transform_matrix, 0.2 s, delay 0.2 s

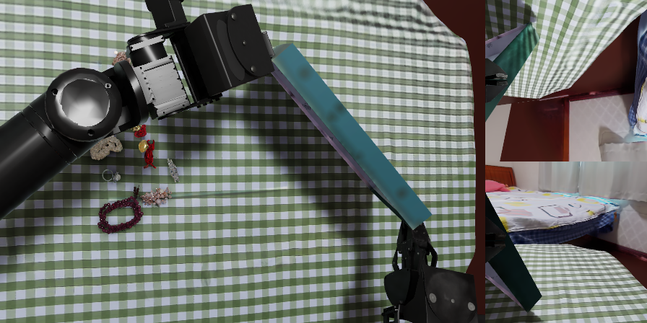R 214 -305 210, 89 -23 -38, -39 2 -92, 0. L 486 -42 215, 36 -79 -49, 15 -47 87, 0. Camera 300 204 867, 3 -31 -95, 0 -95 31
right matrix: -0.218 -0.390 0.895 0.214 -0.973 0.016 -0.230 -0.305 0.075 -0.921 -0.383 0.210; gripper: 0.000
left matrix: 0.922 0.146 0.359 0.486 0.384 -0.474 -0.792 -0.042 0.055 0.868 -0.493 0.215; gripper: 0.000

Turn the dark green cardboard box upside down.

right matrix: -0.218 -0.345 0.913 0.212 -0.974 0.015 -0.227 -0.281 0.065 -0.939 -0.339 0.211
left matrix: 0.956 0.078 0.282 0.464 0.287 -0.437 -0.852 -0.065 0.057 0.896 -0.441 0.215
